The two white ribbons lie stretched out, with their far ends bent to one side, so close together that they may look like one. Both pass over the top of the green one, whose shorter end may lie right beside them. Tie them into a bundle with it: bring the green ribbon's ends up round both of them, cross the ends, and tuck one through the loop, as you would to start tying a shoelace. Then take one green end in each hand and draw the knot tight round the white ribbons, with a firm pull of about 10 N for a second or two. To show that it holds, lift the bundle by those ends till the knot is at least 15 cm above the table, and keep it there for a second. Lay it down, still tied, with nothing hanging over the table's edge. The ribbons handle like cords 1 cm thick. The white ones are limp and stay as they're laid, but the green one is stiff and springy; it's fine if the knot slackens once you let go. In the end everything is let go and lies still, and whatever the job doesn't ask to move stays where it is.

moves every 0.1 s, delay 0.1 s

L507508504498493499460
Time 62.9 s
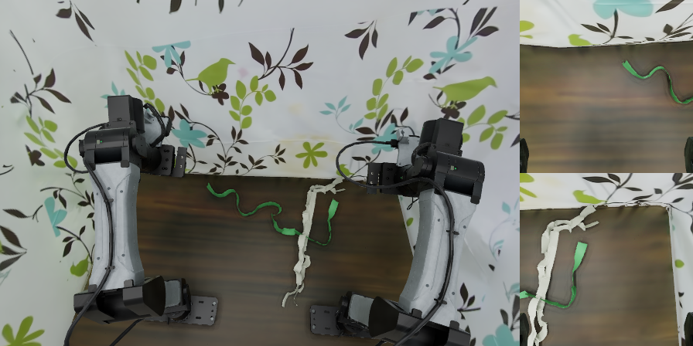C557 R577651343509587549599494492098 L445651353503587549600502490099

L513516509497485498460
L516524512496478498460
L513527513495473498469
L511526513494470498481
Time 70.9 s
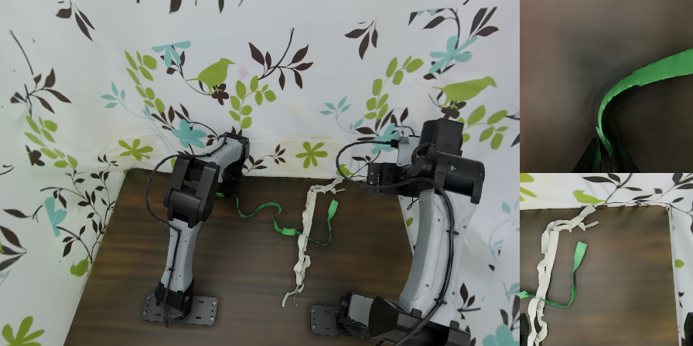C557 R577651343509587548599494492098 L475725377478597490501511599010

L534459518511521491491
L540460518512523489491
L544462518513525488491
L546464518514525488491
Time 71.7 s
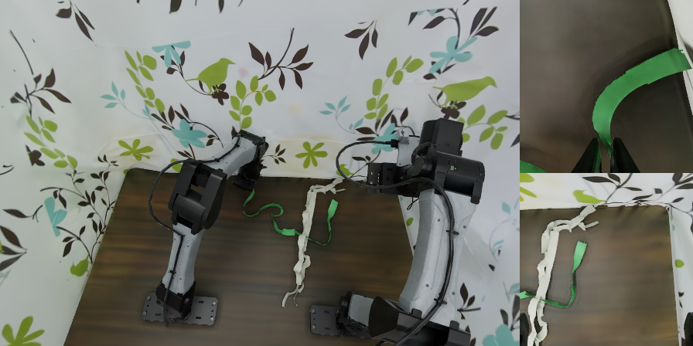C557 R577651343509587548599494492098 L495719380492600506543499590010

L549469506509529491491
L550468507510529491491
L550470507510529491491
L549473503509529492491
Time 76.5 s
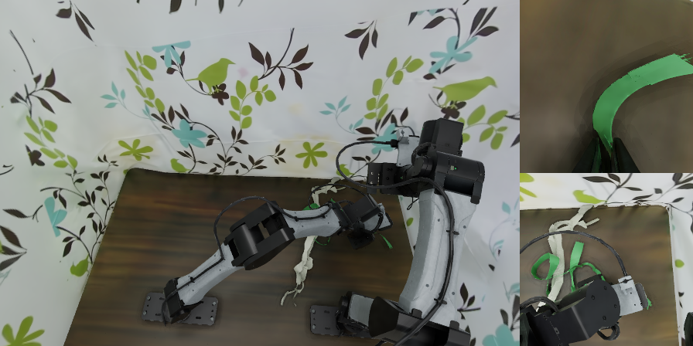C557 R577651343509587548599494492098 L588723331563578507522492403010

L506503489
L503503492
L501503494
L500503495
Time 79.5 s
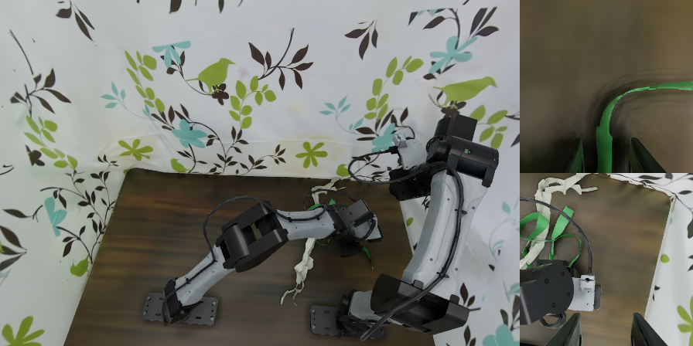C557 R583656339506594535597486521032 L574725323551586497509491401030

R507498502498478494500 L483438542525510495500
R508504501497477494500 L478439542526513497500
R506503502498482495500 L482442538523510497500
R506509501497480495500 L481440542525511496500
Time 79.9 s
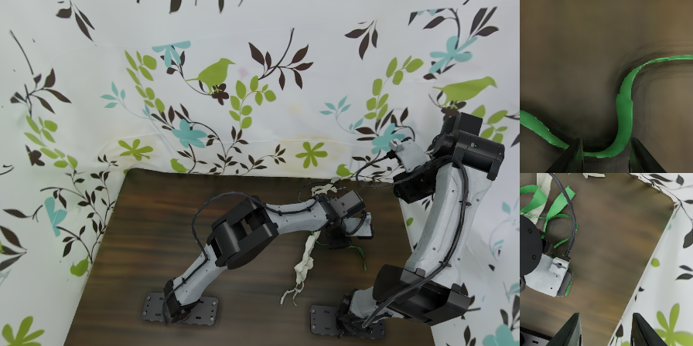C557 R586657338504595531589483542032 L566721328547588499495501400030

R506519499495478495500 L479440540526514498500
R507531497493475495500 L474440540527517500500
R506539497493474496500 L477440540527519500500
R505541496494473496500 L479441538526520500500
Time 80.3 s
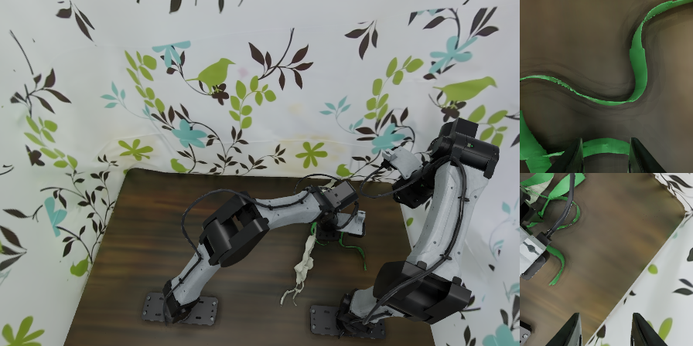C557 R588664337501597526578483560032 L558718333542591501478511403030

R503528496496479496500 L487445534523515497500
R502527495497479496500 L491443535523515496500
R503530496498478495500 L489440535523517497500
R502526495497482496500 L492441534522513496500
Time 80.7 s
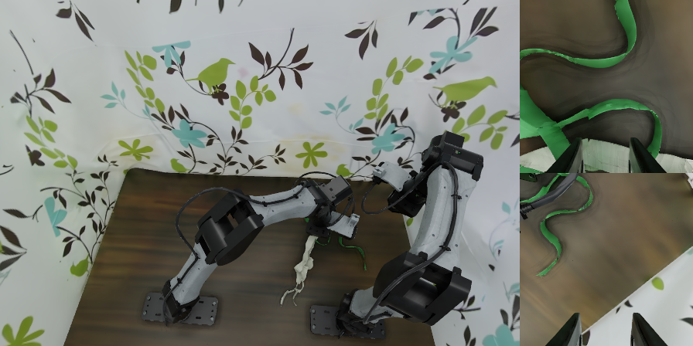C557 R588676336498598520563486577032 L551717336536593501459516410030

R503528494496481496500 L494438536523515495500
R504531496497479496500 L491438536523516497500
R503526495497482497500 L493439535522513495500
R503529494496481497500 L492439536523514495500
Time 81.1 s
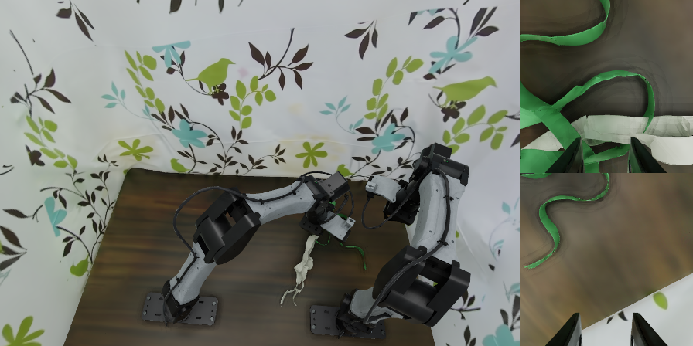C557 R589687335496599515547488587032 L546716338530595501443519420030

R504534496496479496500 L489439535523516497500
R503529495495482497500 L491441534522513496500
R503529494494482497500 L491442535522514496500
R503529497495482497500 L490442533522513496500
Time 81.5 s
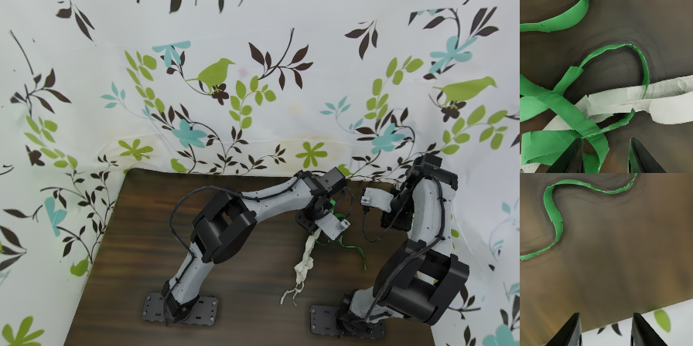C557 R590696333496599511531490595032 L542713341527596503430522432030

R503530496495483497500 L490442533521513496500
R502523496495486498500 L493443532520509495500
R501518496496488498500 L494445531519508495500
R501517498497489498500 L495446531519507495500
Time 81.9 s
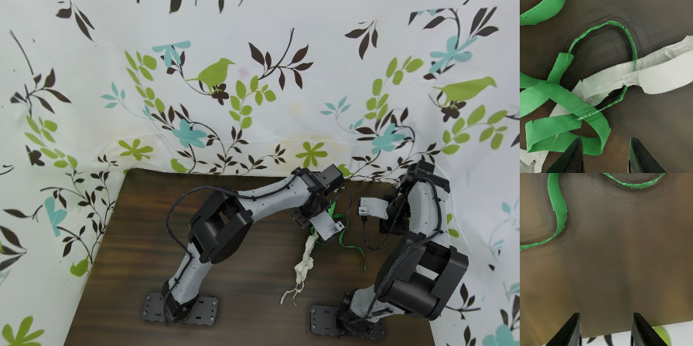C557 R591704332497600507518493598032 L539712343524597504421522443030

R501517498497490498500 L495445531518506494500
R500515498496491499500 L495445531518505493500
R500514498496492499500 L495445530518504493500
R500513499497492499500 L495446529517504494500
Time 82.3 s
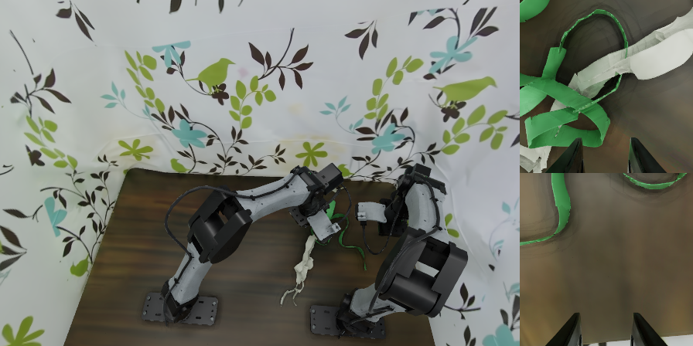C557 R591708331497600505510495599032 L538711344523597506416522450030

R499513498497492499500 L495448528517504494500
R499513498497492499500 L495449528516503494500
R499510498498494499500 L496449528516501493500
R500507499498496499500 L497449527515500493500
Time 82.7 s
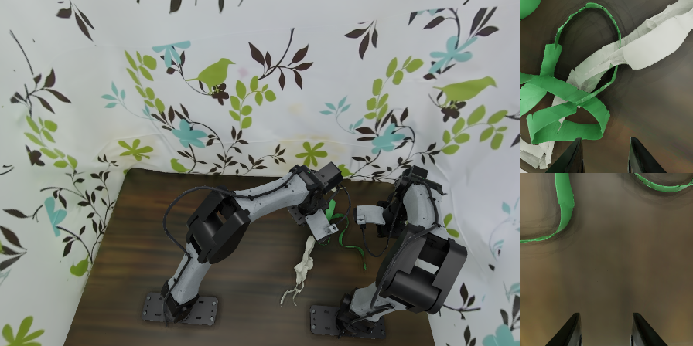C557 R592710331497600504504496600032 L537710345521597507413522456030

R500504499498497499500 L498449527515499492500
R500504500 L498449527515499492500
R499504500 L499449527514498492500
R499504500 L498450526514498492500
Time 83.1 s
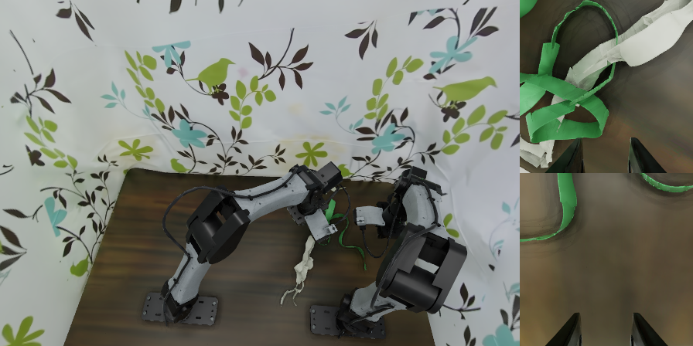C557 R592711331497600503503497600032 L536709346521597508412523457030

R500503500 L499454522513498492500
R500502500 L500467513509499494500
L501482506505500497500
L501495503
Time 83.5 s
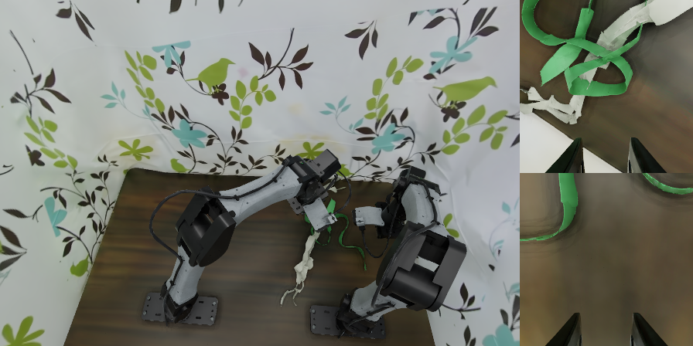C557 R592712331498600502501498600032 L536698351527594518415533459030

hold
hold
hold
R494504497500508500500
R488509494500515500500
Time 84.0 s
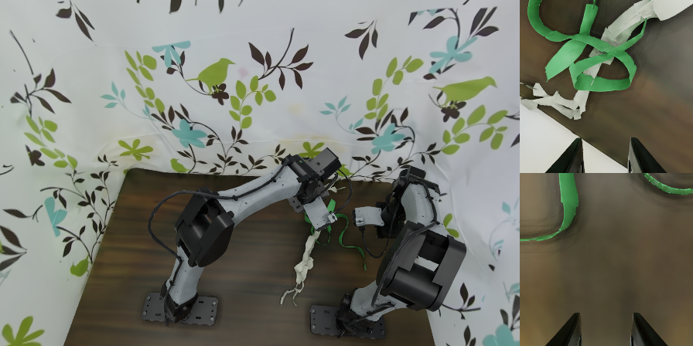C557 R591712331498600502501498600032 L536697352528594519415533459030

R483510491500522500500
R482507491502526499500
R483505493503529499500
R484505493503530499500
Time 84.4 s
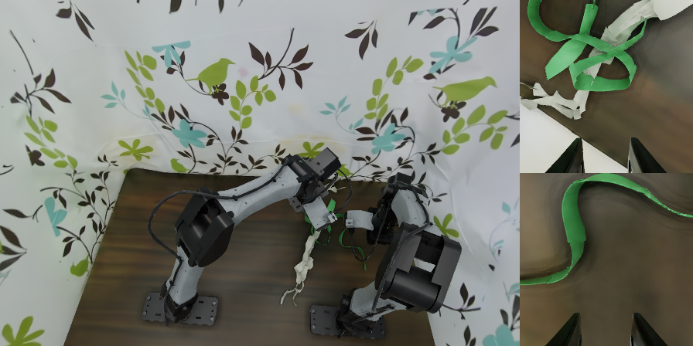C557 R585717328498600500517500599032 L536697352528594519415533459030

R484506493502530499500
R484507493502529499500
R486508495503526499500
R490508496503523499500
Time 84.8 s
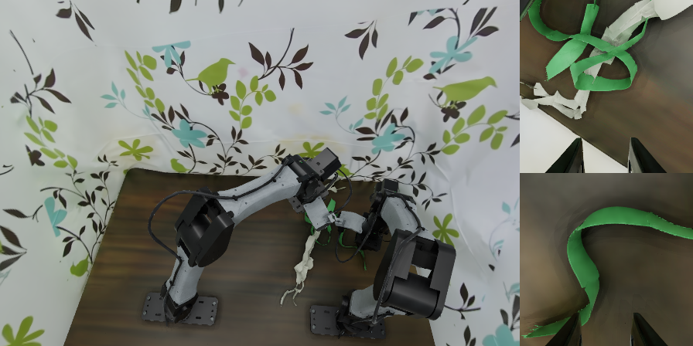C557 R579722325499600500540500592032 L536697352528594519415533459030

R493505498502518500500
R496504500502513500500
R498504502503509500500
R498505501502507500500
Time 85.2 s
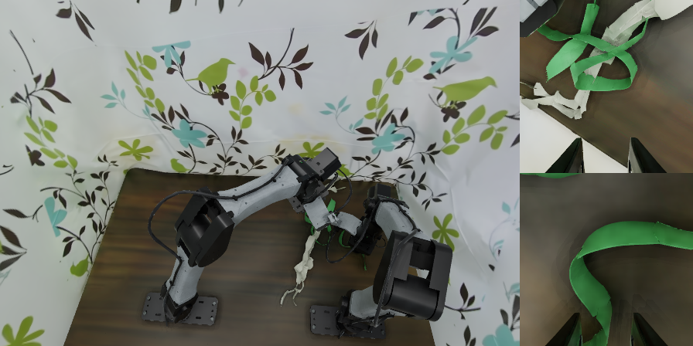C557 R576725324500600501553499585032 L536697352528594519415533459030

R498505500501505500500
R499506500501504500500
R499507500500504500500
R499504500500504500500
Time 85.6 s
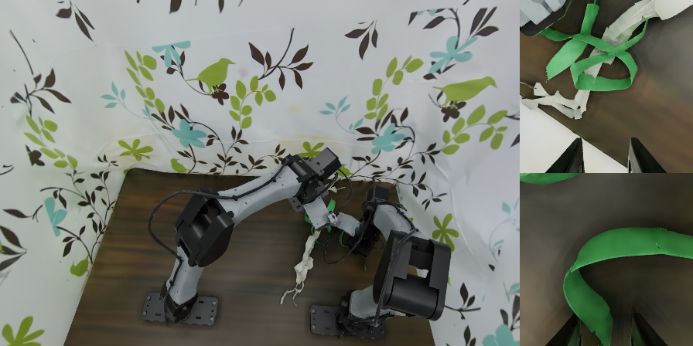C557 R576727325501600502556498583032 L536697352528594519415533459030

R499501500500503500500
hold
hold
R499501500501502501467
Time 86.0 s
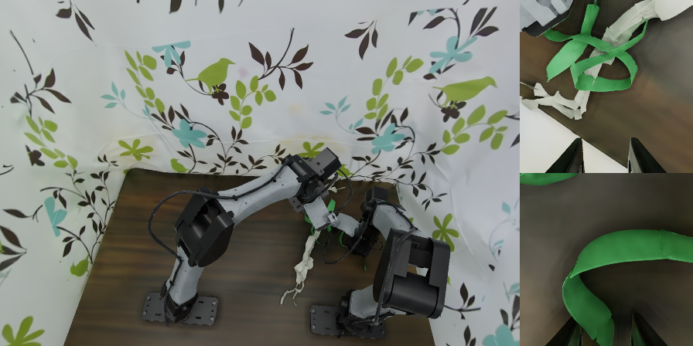C557 R576728325501600502556498583032 L536697352528594519415533459030

R499501500501502501467
R499500498499502501489
R499500498499502501489
R500497498499504501489
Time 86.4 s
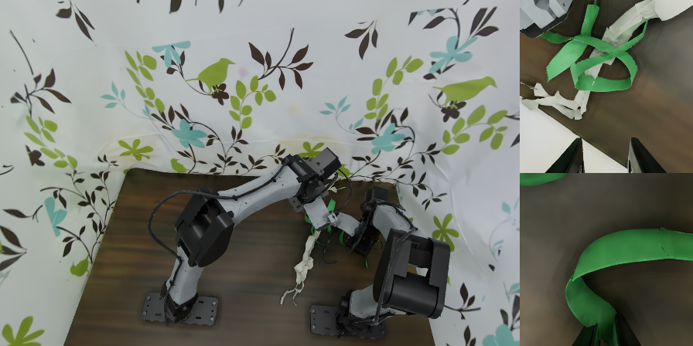C557 R576728325502600503557497582011 L536697352528594519415533459030

R501493499500507501490
R502489501500511501490
R503484502500515501490
R506481508501519501490
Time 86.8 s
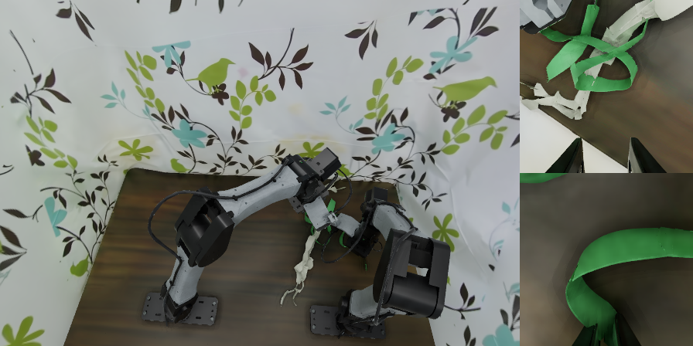C557 R575728323501600499562500578011 L536697352528594519415533459030

R508478514502523501490
R509480516502526501490
R508485515501527502490
R506489513500527503490
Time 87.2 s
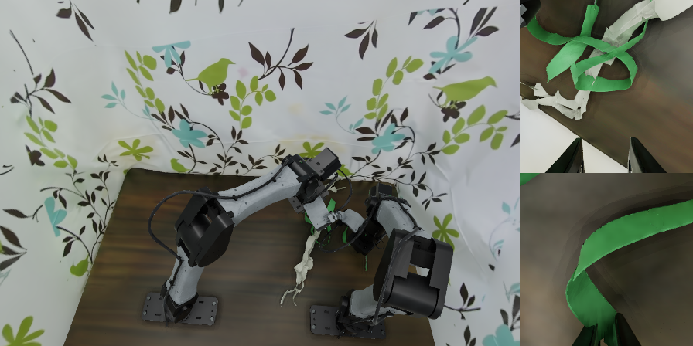C557 R577724323500600496577503564011 L536697352528594519415533459030

R506490512500527504490
R505489513500527504490 L502502501500501501500
R505489514500528504490 L504504502501502501500
R505490514499528504490 L509507504502504502500
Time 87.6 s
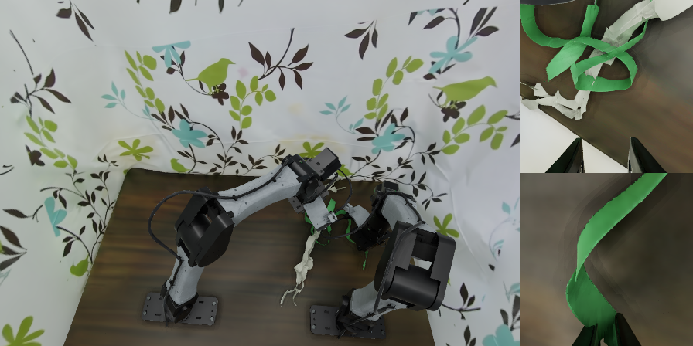C557 R578723324496600491590507542011 L536697352528594519415533459030

R505490514499528505490 L514510506503506503500
R505491514499527506490 L520513509504508505500
R505491515499527506490 L522514511506510506500
R504491515499527506490 L524515510507512507500
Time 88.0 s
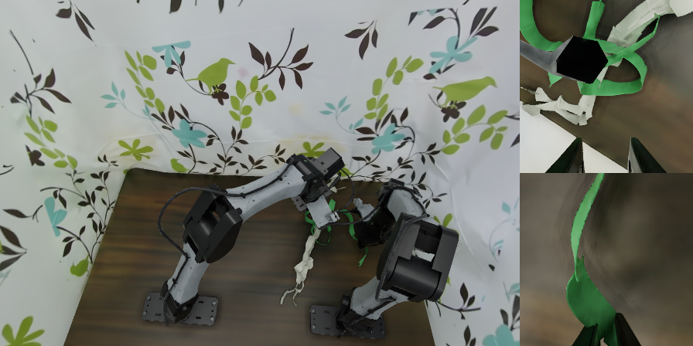C557 R579722326490599488598512517011 L540701354527594519413532462030

R504492515499527506490 L524516508507513508500
R504492515498527507490 L524515509507513508500
R504492515498527507490 L523516509507513508500
R503492514500520505490 L514511505506510507500
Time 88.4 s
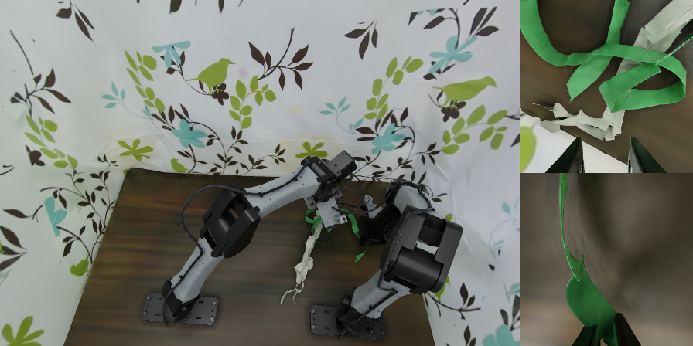C557 R579721327481597486598518491011 L549706358526594521409531474030

R503492514501518505490 L512511504505509507500
R503492514501517505490 L513509504505509506500
R504492513500517505490 L515510505505509506500
R504492512501513503490 L509509501504507506500
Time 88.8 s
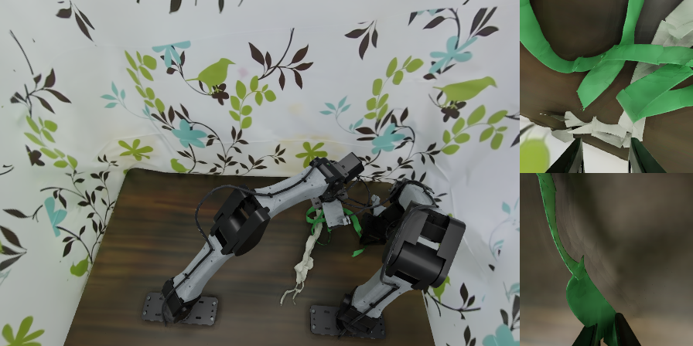C557 R579721329474596487594521473011 L553709361524594523406529482030

R504492512502511503490 L508508500504506506500
R505492512502510503490 L507506500504506505500
R505493512501511503490 L508507501503506505500
R505493512501510503490 L508508501503506505500
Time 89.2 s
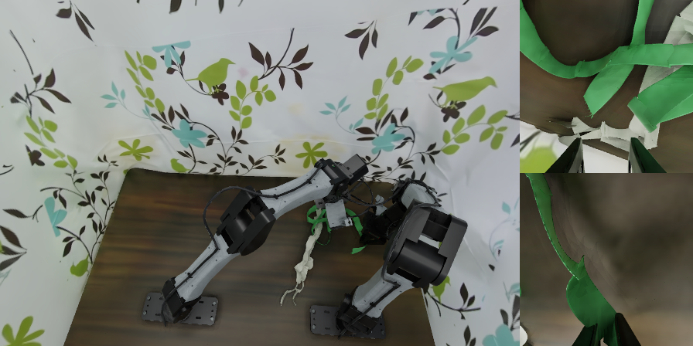C557 R579721330471595487590523464011 L556710362523594524405526486030

R505493511501510502490 L508509501503506505500
R505493511502510502490 L508509500503506505500
R505493511502508502490 L505507498503505505500
R505493510503506502490 L503505497502504504500
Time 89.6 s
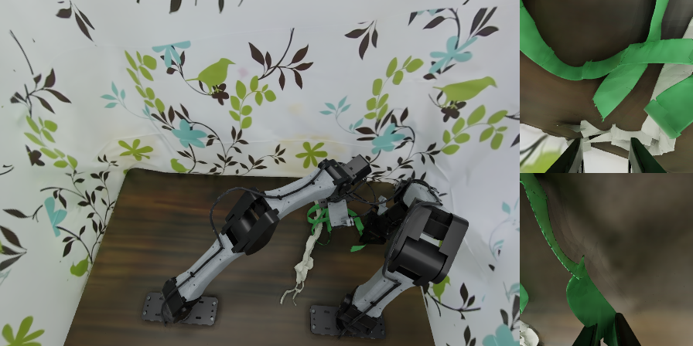C557 R579721331468594488587524457011 L559712363523594526404526490030

R505493510503504501490 L502503497502503504500
R505493509503503501490 L501503497501503504500
R505493509503503501490 L501503497501503504500
R505493509503503501490 L501504496501503503500
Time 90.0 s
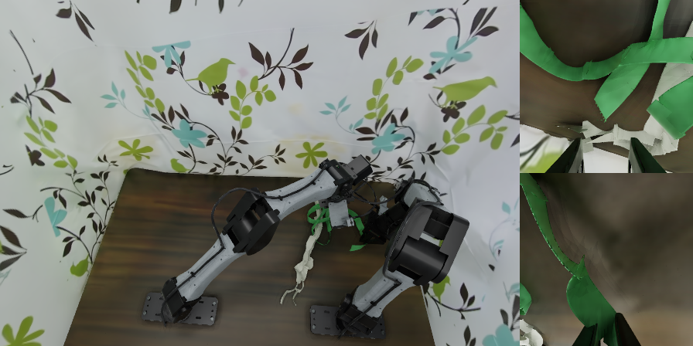C557 R580721331467594488586524454011 L559712364522594526404525491030

R504494508503502500490 L501504497501502503500
R501497505 L500503498
R500498502 L500502500
hold
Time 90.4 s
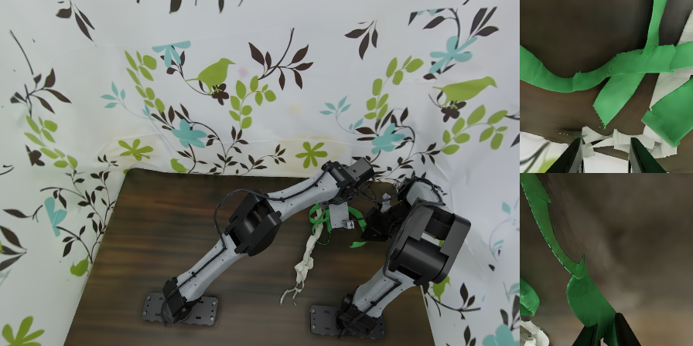C557 R581719333467594491585525453011 L559713363520594526403522494030

hold
hold
hold
hold
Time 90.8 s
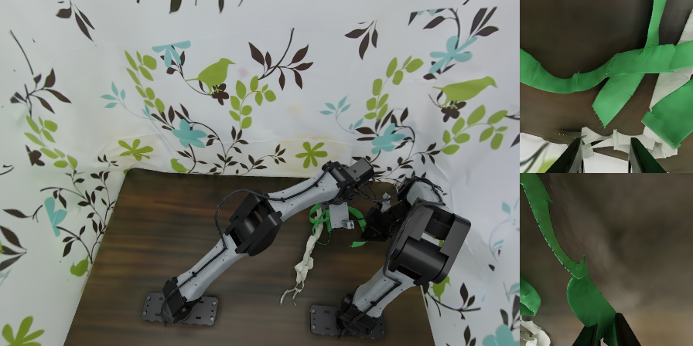C557 R581719333467594491585526453011 L559713363520594526403522494030

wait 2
L502511503502500502500
L503519505503500504500
L503526506504500506500
L503524505504500506500
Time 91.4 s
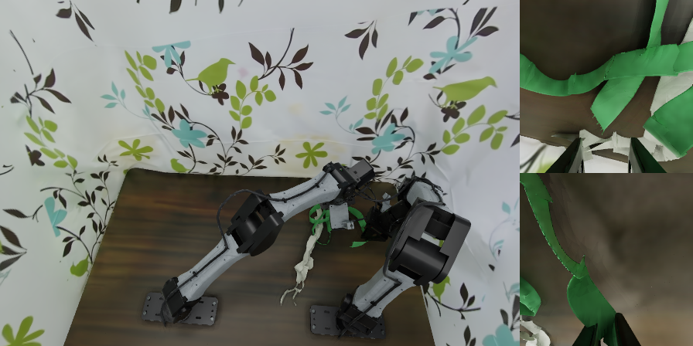C557 R581719333467594491585526453011 L559716363517595528402519494030

L503518506504500504500
L504512507503500502500
L503509507
L503510506
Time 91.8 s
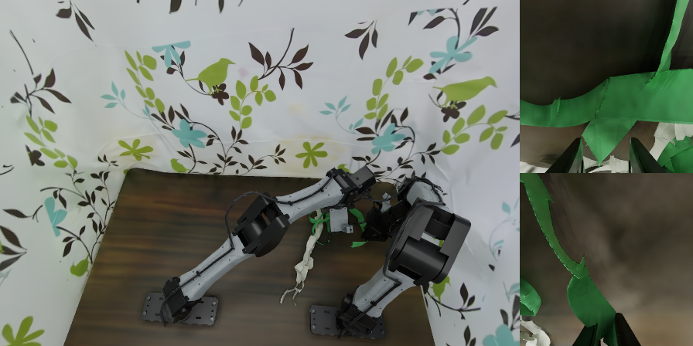C557 R581719333467594491585526453011 L560722365513595530401515494030

L502510505502500501500
L502510506
L502510506
L502509505
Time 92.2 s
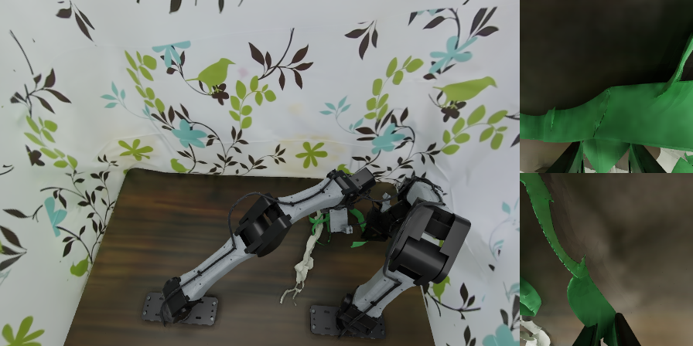C557 R581719333467594491585526453011 L560724365511594531401514494030

L502506504
L501506503
L501506503
L500506503
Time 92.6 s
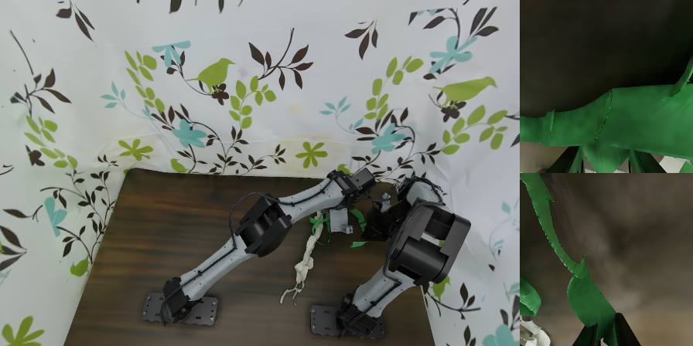C557 R581719333467594491585526453011 L561725366512594531401514495030

L500506503
L499506502
L499506500
L499506500
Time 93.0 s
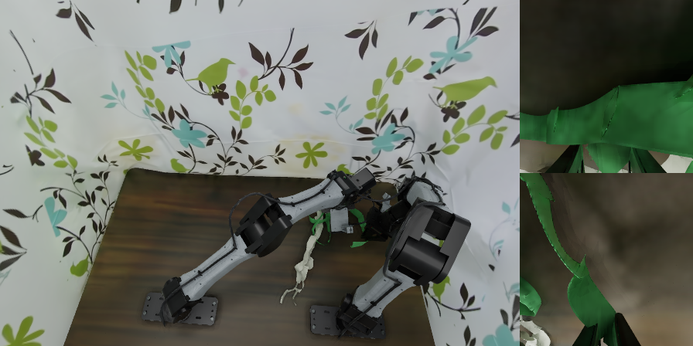C557 R581719333467594491585526453011 L561725366513594532401515495030

L499506499
L499506499
L498506499
L498505499
L498505498
L498505498499500501470
L498505498499500502470
L499503498499500501491
